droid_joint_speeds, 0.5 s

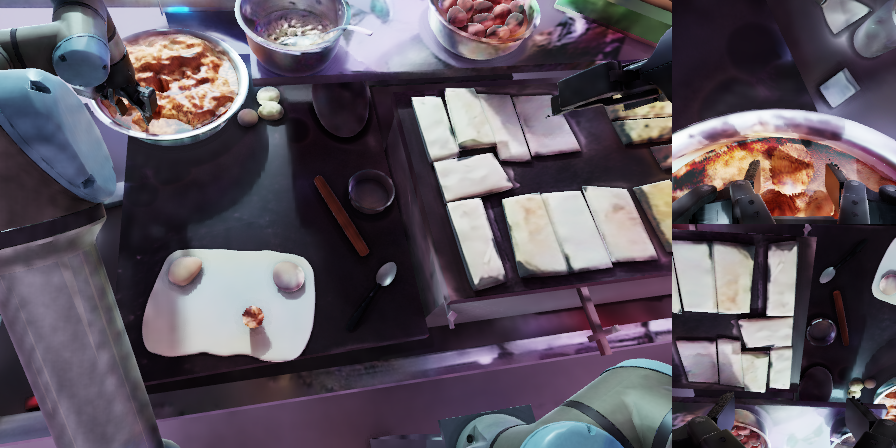R joints -70 -54 -113 -77 81 17, 376 -362 713, 45 1 -89, -2 100 0, 88. L joints -82 -140 -69 -61 89 35, 779 283 292, 0 0 -100, 44 90 0, 56. Camera 89 2 1056, 43 -14 -89, -15 -99 8

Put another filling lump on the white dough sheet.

[0.00, 0.00, 0.00, 0.00, 0.00, 0.00, 0.00, 0.00, -0.02, -0.01, 0.03, 0.00, 0.00, 0.37]
